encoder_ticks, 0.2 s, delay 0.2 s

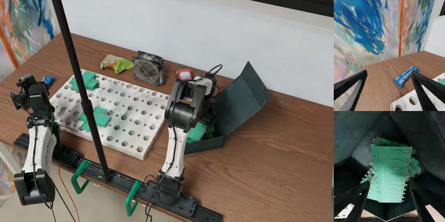R joints 2 107 73 -54 0 6, 341 -242 71, 3 1 -100, -9 -100 -1, 82. L joints 32 1 3 -7 -37 0, 121 445 207, 36 93 -6, 93 -36 -6, 91. Camera -445 -429 1050, 61 26 -75, 40 -92 1
2070,3271,2880,1436,2043,2120,82,2416,2062,2084,1967,1628,2054,91

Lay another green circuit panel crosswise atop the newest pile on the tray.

2070,3273,2874,1439,2048,2129,81,2416,2062,2084,1967,1628,2054,91
